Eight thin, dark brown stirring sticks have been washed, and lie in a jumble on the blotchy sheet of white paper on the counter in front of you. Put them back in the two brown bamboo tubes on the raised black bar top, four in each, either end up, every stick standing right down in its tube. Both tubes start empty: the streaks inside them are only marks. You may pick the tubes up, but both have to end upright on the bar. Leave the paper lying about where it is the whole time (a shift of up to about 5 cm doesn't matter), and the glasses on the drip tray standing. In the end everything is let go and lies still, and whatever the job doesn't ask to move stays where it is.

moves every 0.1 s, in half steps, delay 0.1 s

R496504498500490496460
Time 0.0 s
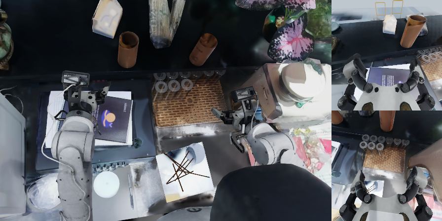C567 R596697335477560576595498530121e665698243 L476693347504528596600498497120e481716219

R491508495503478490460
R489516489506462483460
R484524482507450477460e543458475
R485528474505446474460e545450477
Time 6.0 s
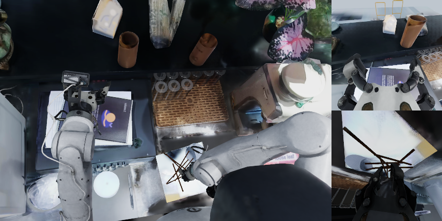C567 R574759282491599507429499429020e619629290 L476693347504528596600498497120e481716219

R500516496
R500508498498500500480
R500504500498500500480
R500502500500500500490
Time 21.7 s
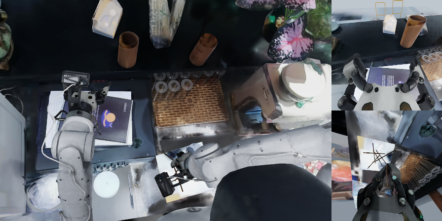C567 R557717285480597517460476589003e635614278 L476693347504528596600498497120e481716219

R509394583510536535497
R510398588508536533497
R510398592510536533497
R512402594510536533497e566534465
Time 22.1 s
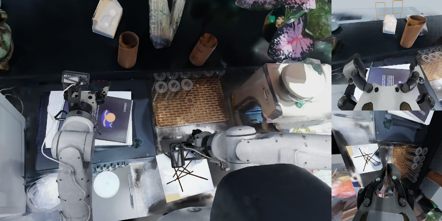C567 R559697302464588530490465593003e654616269 L476693347504528596600498497120e481716219

R513404596508534533497e555538474
R515410598506534533497
R515412600506534533497
R515414602509534531497
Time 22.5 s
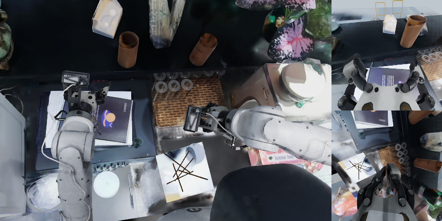C567 R562679321454577544521461590003e663621264 L476693347504528596600498497120e481716219

R516416604509534531497
R518420607509534531497e505522511
R520426611509534531497e498524518
R520436613506534533497
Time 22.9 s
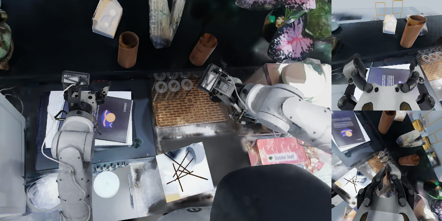C567 R565662343451563561551464578003e663623265 L476693347504528596600498497120e481716219

R518440613506536533497
R519446615506536533497
R517450617508534533497
R520460623508538533497e465528546
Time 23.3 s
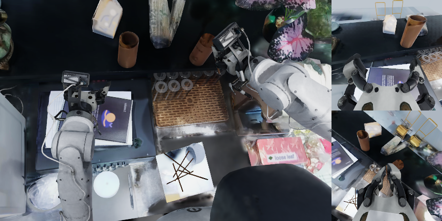C567 R568651364454549574573474563003e660625270 L476693347504528596600498497120e481716219

R520470623506538535497e458536552
R514486608504532533497
R513494596505530529497
R510502572504522521497
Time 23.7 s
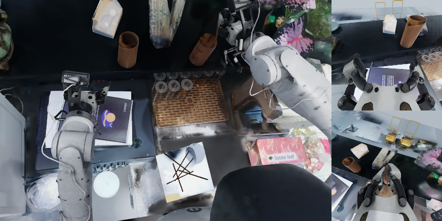C567 R572644390466533588592493538003e652631279 L476693347504528596600498497120e481716219

R506506553502516514497
R504504533501510510497
R500504518501506506497
R501502508
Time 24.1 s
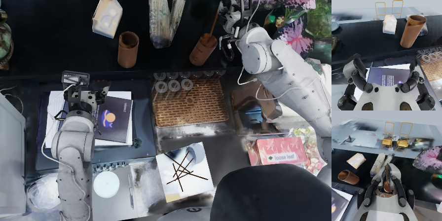C567 R573644397471530591595499531003e647633282 L476693347504528596600498497120e481716219

R498502502
R498500502
hold
hold
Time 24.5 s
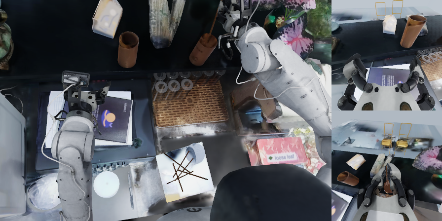C567 R573644398472529591595500530003e647634283 L476693347504528596600498497120e481716219

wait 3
R502520498
R502542496
R505570494
R505586492
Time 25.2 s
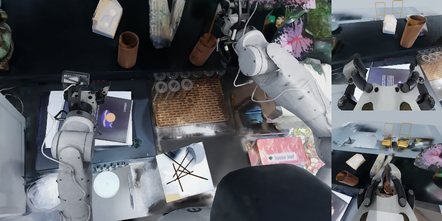C567 R573651397471528592595500530003e648637283 L476693347504528596600498497120e481716219

R505594491
R505594489
R505582491
R505572491e508544499
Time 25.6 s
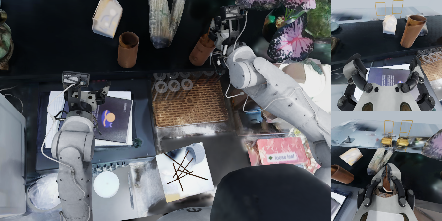C567 R574666396471529591595500530003e650643283 L476693347504528596600498497120e481716219

R503552494e506536501
R503540494
R502522496
R502514498
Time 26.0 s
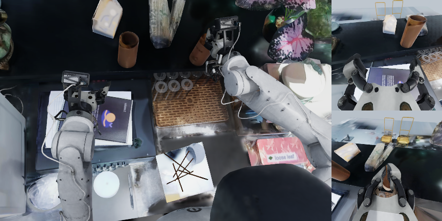C567 R574675394472529591595500530003e651648283 L476693347504528596600498497120e481716219

R502506500500500500517
R502502500500500500517
R502500500500500500513
hold
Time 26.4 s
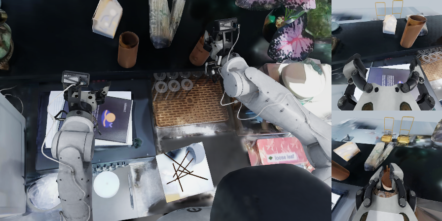C567 R574676394471529591595500530018e651649283 L476693347504528596600498497120e481716219

hold
hold
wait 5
R504490478494496495500
R511478459489490491500
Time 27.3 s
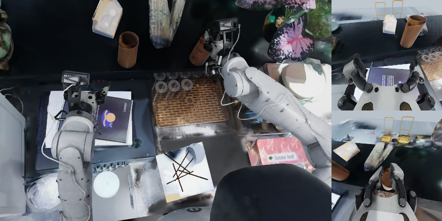C567 R575677393471532590595500531018e654647281 L476693347504528596600498497120e481716219

R517472419483484486500
R523480386478480481500
R511500370476478481500
R503514369478478483500e550498449
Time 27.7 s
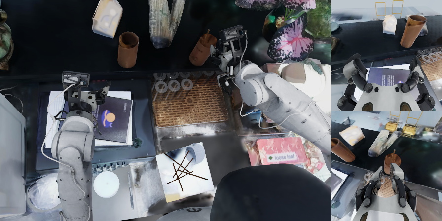C567 R578675372465549579590495543018e663643274 L476693347504528596600498497120e481716219

R488536372478478483500e536510462
R480546377478480483500
R469558382480480484500
R464564389479482486500
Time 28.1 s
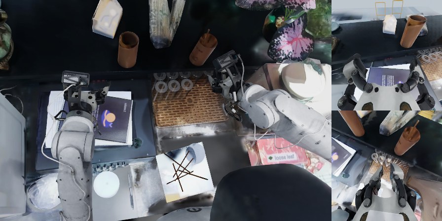C567 R575684347461565565582492557018e668643268 L476693347504528596600498497120e481716219

R459576395479482486500
R455582398479482486500
R453592402479482486500e477522530
R450596406479484486500e467528539
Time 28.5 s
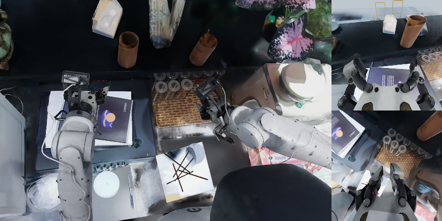C567 R567700327462577550574493567018e666644270 L476693347504528596600498497120e481716219

R450602412481484488500
R451604416481484488500
R460614423481484486500
R466618430483484488500
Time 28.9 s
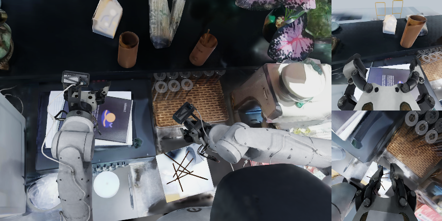C567 R558720311464586536565496576018e659650278 L476693347504528596600498497120e481716219

R478610443485490490500e461554526
R487598452487492490500e470554519
R494574467491494493500
R499556476492494495500
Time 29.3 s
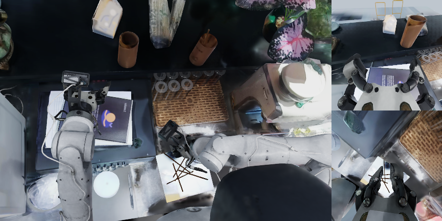C567 R554738302467591527560498580018e652658282 L476693347504528596600498497120e481716219

R502536486
R503522492
R500510496
R500504498
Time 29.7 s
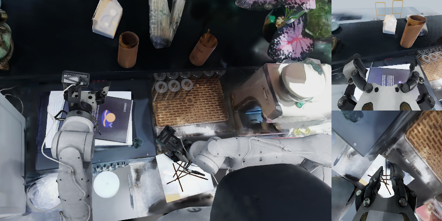C567 R555743300468591525559499581018e651660283 L476693347504528596600498497120e481716219

hold
hold
R498532500
R494560499
R497560494
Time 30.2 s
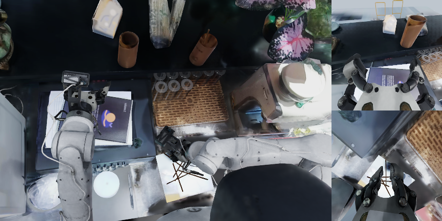C567 R554749300468591525559499581018e650663283 L476693347504528596600498497120e481716219

R496560496498500502500
R496568500
R503560494
R501540494
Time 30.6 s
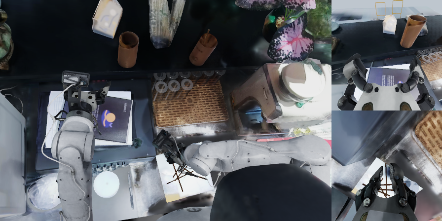C567 R554760300467591525559500581018e647669283 L476693347504528596600498497120e481716219

R498530498e497526494
R500524498e499522494
R500516496
R500506502500500500481
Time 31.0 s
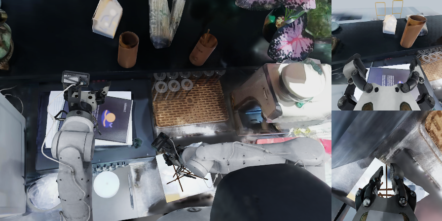C567 R553765300467591525559500581018e646672282 L476693347504528596600498497120e481716219

R500502500500500500481
R500502496500500500491
R498502496
hold
